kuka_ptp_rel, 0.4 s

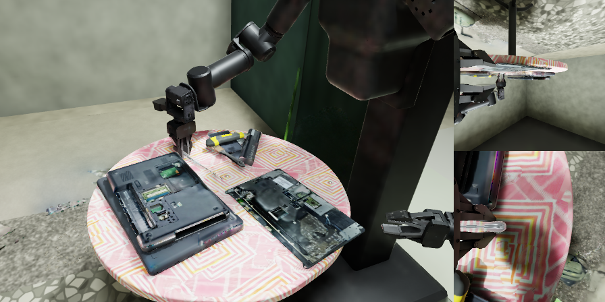R joints -21 -30 34 -79 -124 1 -79, 420 -258 17, 0 0 -100, -91 -41 0, 19. L joints 16 50 -88 -70 146 -27 -94, 22 273 35, 86 -52 0, 1 0 100, 31. Camera 618 703 636, -29 -79 -54, -94 35 0

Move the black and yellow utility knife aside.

R: PTP_REL {A1 1.48, A2 -3.48, A3 -1.11, A4 -7.45, A5 -1.83, A6 1.85, A7 -3.83}
R: GRIP(32.9)
L: GRIP(30.1)
